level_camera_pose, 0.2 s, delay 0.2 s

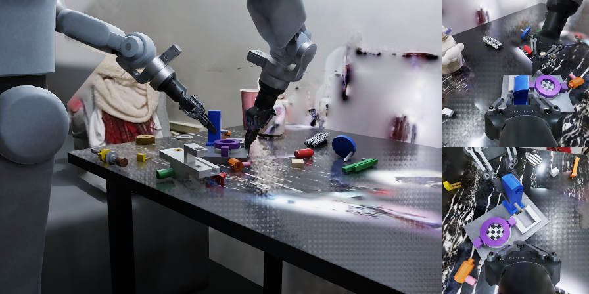R 68 275 1258, -32 90 29, 66 -1 75, 0. L -17 239 1313, 71 70 -7, -9 0 -100, 28. Camera 304, 0 22 98, 100 0 0
R517569565468590529566499575000 L496560578571570493491500400028

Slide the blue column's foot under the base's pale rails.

R517570564468590528566500575000 L497560578571570493490500400000
